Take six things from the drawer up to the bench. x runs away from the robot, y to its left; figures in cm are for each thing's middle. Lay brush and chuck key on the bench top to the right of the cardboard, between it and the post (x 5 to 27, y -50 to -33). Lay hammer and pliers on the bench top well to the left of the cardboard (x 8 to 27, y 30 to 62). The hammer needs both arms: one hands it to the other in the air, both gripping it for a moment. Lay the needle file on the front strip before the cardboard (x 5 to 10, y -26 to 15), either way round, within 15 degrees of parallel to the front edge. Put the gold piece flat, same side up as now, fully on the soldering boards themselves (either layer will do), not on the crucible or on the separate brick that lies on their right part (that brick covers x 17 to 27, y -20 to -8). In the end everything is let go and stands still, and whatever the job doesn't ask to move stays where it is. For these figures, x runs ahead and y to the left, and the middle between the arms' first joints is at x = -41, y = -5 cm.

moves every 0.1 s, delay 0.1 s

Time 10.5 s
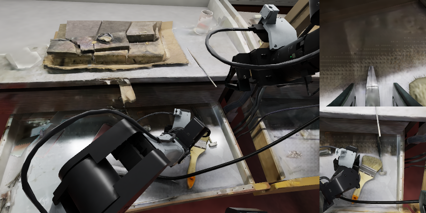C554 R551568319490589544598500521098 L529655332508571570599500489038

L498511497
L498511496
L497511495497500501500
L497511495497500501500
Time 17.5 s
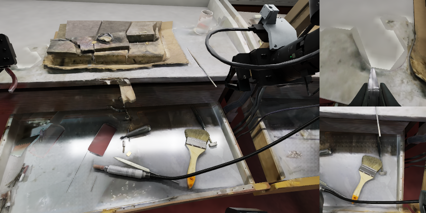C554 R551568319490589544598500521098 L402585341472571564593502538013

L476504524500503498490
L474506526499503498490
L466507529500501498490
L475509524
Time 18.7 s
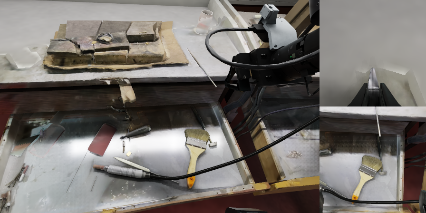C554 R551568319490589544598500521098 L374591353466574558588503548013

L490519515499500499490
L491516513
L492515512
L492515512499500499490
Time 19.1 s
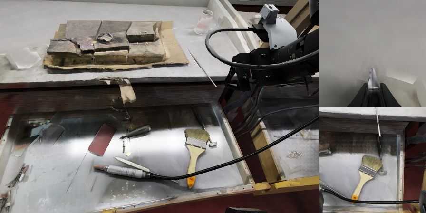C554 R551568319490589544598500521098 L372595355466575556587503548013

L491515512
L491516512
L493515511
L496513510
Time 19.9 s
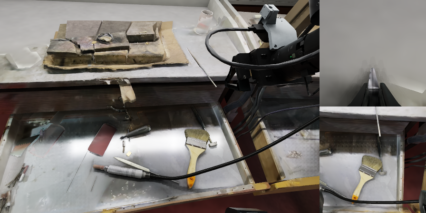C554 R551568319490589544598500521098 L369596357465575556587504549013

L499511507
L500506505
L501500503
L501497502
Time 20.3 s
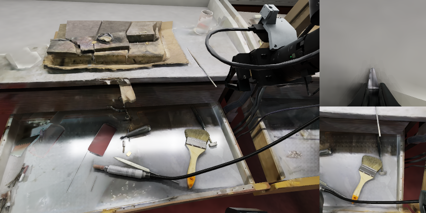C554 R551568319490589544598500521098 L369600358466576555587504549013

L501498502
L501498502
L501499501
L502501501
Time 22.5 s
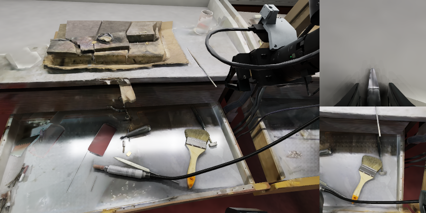C554 R551568319490589544598500521098 L369599358466576556587503549029

L500488498500499501500
L501476497
L509459486504497505500
L517449476507494509500
L527458465506494508500
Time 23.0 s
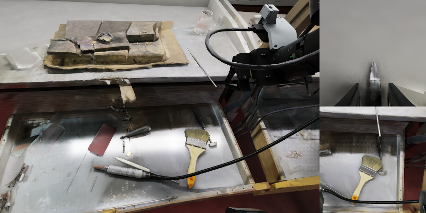C554 R551568319490589544598500521098 L370597355465577553587504550029

L532459465508494508500
L531468465508494507500
L522482474505495505500
L522491475503495504500
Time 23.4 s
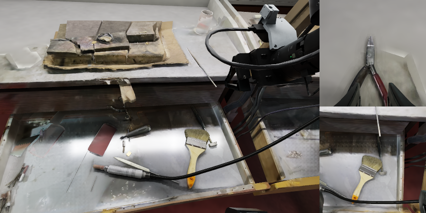C554 R551568319490589544598500521098 L380588344458571556584507553029

L525495474504495504500
L531495469504495504500
L523487477505495503500
L523488478505495503500
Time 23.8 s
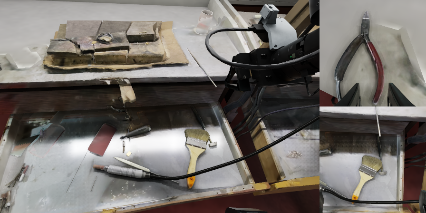C554 R551568319490589544598500521098 L388591336455570555583509555029

L525494477505494503500
L533501473504494503500
L524496480505495502500
L522497482504494502500
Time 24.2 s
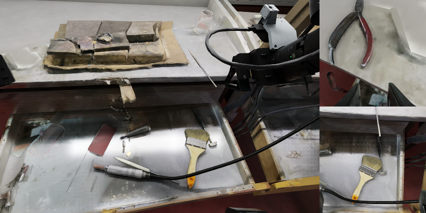C554 R551568319490589544598500521098 L398593329453569555581510557029

L524501482504493501500
L533507481503493501500
L523502486504494501500
L522503488504493500500
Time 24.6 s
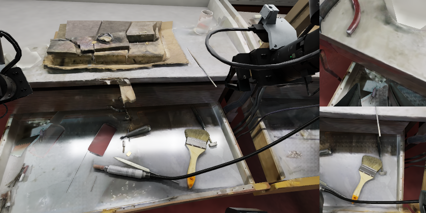C554 R551568319490589544598500521098 L407597324451569553580511559029

L524506488503493500500
L532511487503493499500
L522507488503493499500
L521508488502492499500
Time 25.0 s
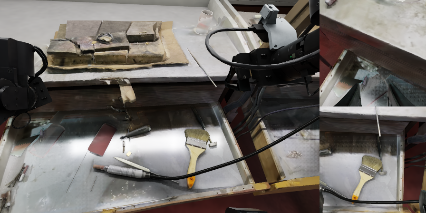C554 R551568319490589544598500521098 L417602321451570551578510561029

L524510489502492499500
L531516489501493498500
L521513491501494498500
L520517492500493498500
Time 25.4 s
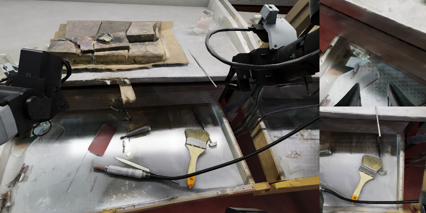C554 R551568319490589544598500521098 L427606319451572550577508564029

L524522491499493498500
L532528490497493498500
L522521491498493499500
L521519492500493499500
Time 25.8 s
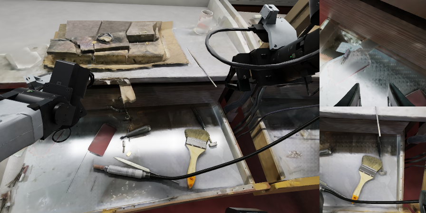C554 R551568319490589544598500521098 L437613317452575546575508565029

L523517492501493499500
L531522489500493498500
L522517491500494499500
L522515492501493499500
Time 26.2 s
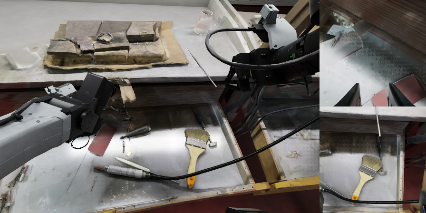C554 R551568319490589544598500521098 L446620314453578542573508567029

L524516491502493499500
L532519491502494499500
L523512495503494499500
L523510496503493499500
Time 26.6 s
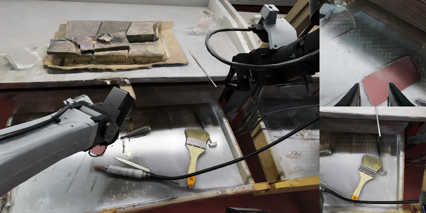C554 R551568319490589544598500521098 L456627311453579539572508569029

L527510497503493498500
L535514497503494497500
L527508500504495497500
L528509500504494497500
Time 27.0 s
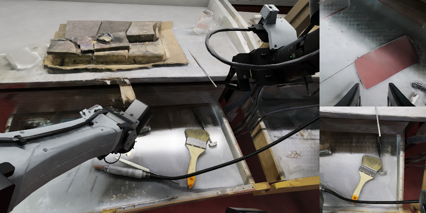C554 R551568319490589544598500521098 L464633307453581535569510571029

L532511499503494496500
L538516498503494496500
L530512498503495496500
L526510499503495496500
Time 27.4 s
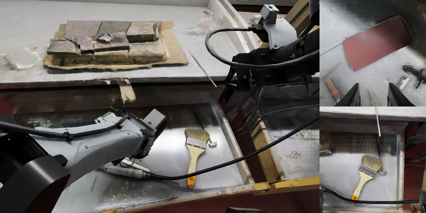C554 R551568319490589544598500521098 L473639305453581533567509574029

L524507499502495496500
L524508499502496496500
L521507499502497496500
L518505500501497497500
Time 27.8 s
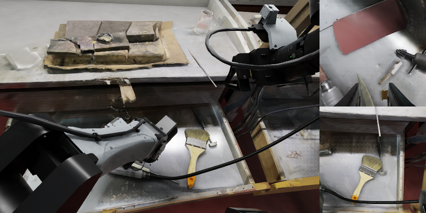C554 R551568319490589544598500521098 L479643303453582532565507576029

L516504501501497498500
L515503501501498498500
L514503500501498498500
L513503500
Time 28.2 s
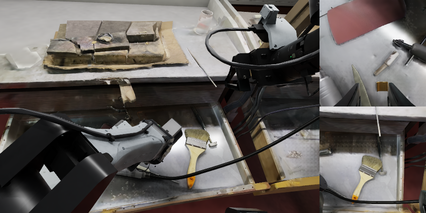C554 R551568319490589544598500521098 L483645303454583531563507577029

L514503501502499498500
L511502501
L509500502
L508499503
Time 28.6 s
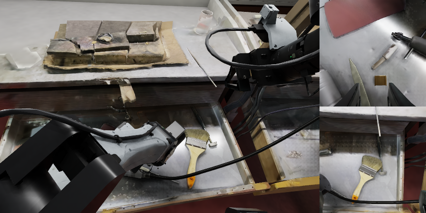C554 R551568319490589544598500521098 L485646302454583530563507577029

L507498503
L507498503
L505499502
L503500501
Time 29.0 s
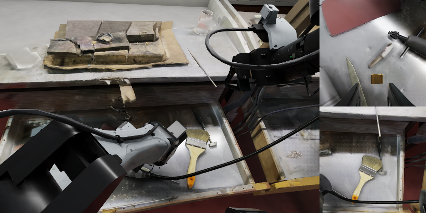C554 R551568319490589544598500521098 L486646303455583531563505578029

hold
hold
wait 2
L498508502
L496517504
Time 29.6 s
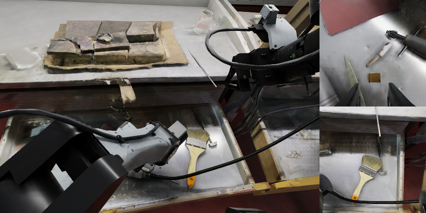C554 R551568319490589544598500521098 L486646303455583531563505578029

L494522504
L491523502
L490516499498501502500
L488510497497501503500
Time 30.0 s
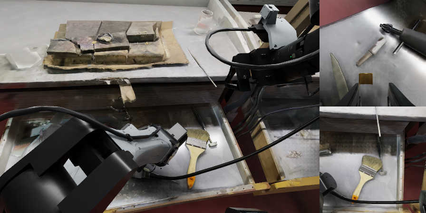C554 R551568319490589544598500521098 L488651305456584533563502578029

L487506496497500503500
L487506496497500503500
L488506496498500503500
L488505496498500502500
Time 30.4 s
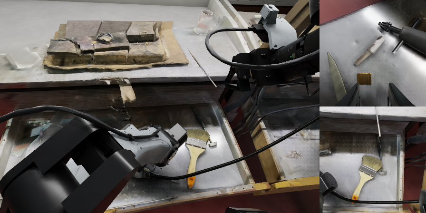C554 R551568319490589544598500521098 L488652305456584533563502577029

L489507496498500502500
L493507498
L497507500
L498507499
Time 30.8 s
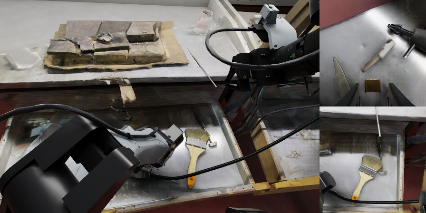C554 R551568319490589544598500521098 L486654304455584532563504577029

L498505498
L498503499
L498501499500500501470
L499501499500500500470
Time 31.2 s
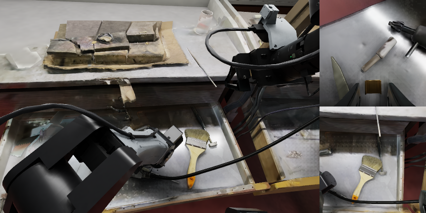C554 R551568319490589544598500521098 L485655304455584532563505577022

L499501500500500500486
L499501500500500500486
L499501499500500501486
L500497500
L501493501501502501490
L503483505502504501490
L504473507503506501490
L504460511505508501490
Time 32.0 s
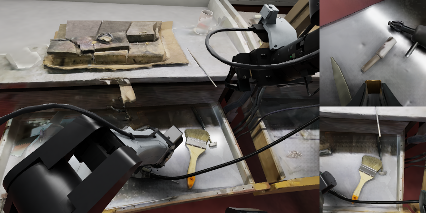C554 R551568319490589544598500521098 L485655304455583532564506576015

L503447514507509500490
L503454513507507500490
L501468509506505500490
L499482505504502501490
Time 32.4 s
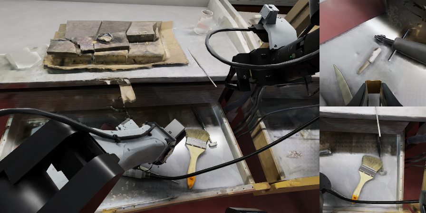C554 R551568319490589544598500521098 L486646306458583537570504571015

L499485504503501501490
L500485505504500500490
L500485505504500500490
L501485505504500499490
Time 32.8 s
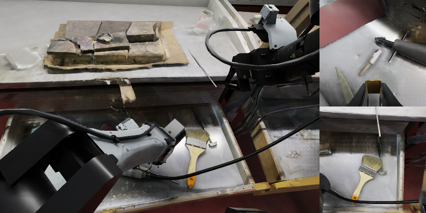C554 R551568319490589544598500521098 L486645306457582538571505570015

L501488504
L501494502
L500498501
hold
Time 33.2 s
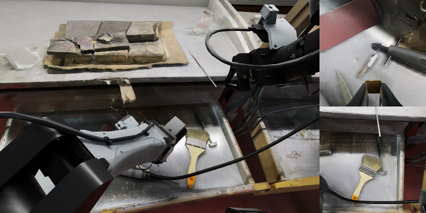C554 R551568319490589544598500521098 L486642307458581540571502571015

hold
L497487504501503500490
L493474507502506501490
L486455513504510501490
L479445516504512503490
